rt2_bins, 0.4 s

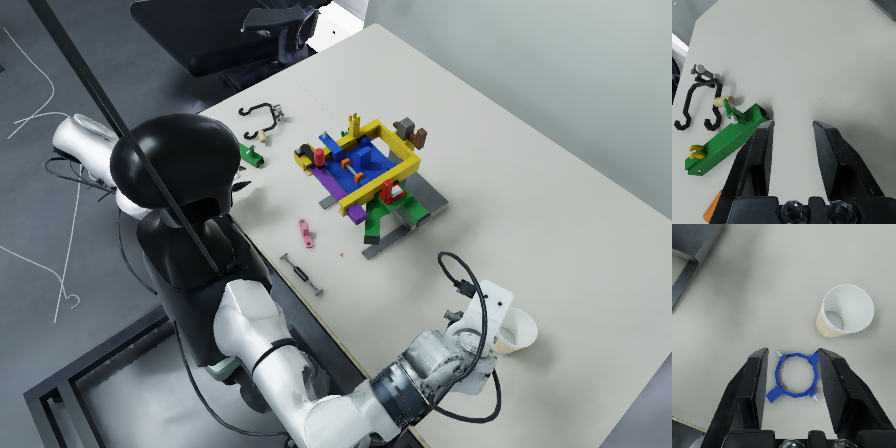R 267 -336 174, 63 19 -76, 30 -95 1, 33. L 193 232 64, 87 3 -49, -23 -85 -47, 28. Camera -35 -357 824, 34 40 -85, 76 -65 0

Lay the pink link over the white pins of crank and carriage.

0 128 128 128 128 128 128 154 130 101 121 95 126 138 165
